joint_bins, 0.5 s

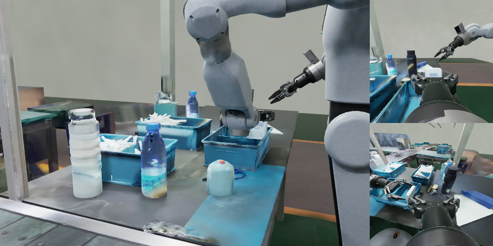R joints -122 73 72 135 20 -31 -37, 299 -349 170, 79 19 -58, 25 -97 3, 102. L joints 171 71 -73 -94 -68 -39 -5, 315 -221 134, 3 -99 -13, -100 -3 0, 92. Camera 52 1022 352, 41 -89 -20, -91 -41 0

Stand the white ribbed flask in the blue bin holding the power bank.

128 128 128 128 128 128 128 255 115 110 133 110 131 127 132 231
